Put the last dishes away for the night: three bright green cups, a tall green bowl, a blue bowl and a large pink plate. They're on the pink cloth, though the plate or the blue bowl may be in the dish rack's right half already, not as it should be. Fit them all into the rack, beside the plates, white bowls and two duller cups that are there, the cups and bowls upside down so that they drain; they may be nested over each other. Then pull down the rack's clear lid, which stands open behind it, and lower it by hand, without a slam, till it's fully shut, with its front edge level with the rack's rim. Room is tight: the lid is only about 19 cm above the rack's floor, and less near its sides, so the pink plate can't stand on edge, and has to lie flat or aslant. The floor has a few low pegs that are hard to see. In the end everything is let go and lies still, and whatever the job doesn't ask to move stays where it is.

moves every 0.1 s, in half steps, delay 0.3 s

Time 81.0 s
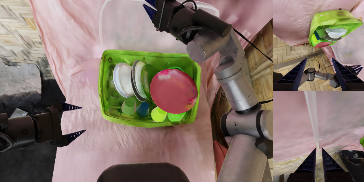C567 R519619384448529581499594465018e592620276 L468664288574558534478473594079e392658212

R500498500502500500495
R500498500500500500495
R500498500500500500495
R500498500500500500495
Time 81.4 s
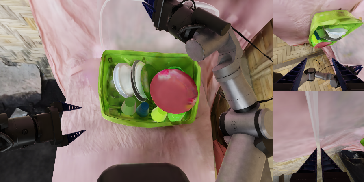C567 R519619385448529581499594465011e591620276 L468664288574558534478473594079e392658212

R500498500500500500495
R500500500500500500508
hold
hold
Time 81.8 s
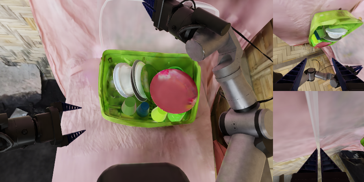C567 R519619385448529580499594465009e591620276 L468664288574558534478473594079e392658212

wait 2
R501498490506500500500
R500496478510500501500
R499494460516500501500
R498494446520500498500
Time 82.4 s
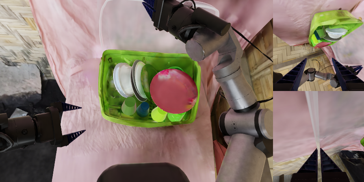C567 R519619384448529581499594466010e592621276 L468664288574558534478473594079e392658212

R497496432526498498500
R498498422530498500500
R497502416530500500500
R499506412528500500500
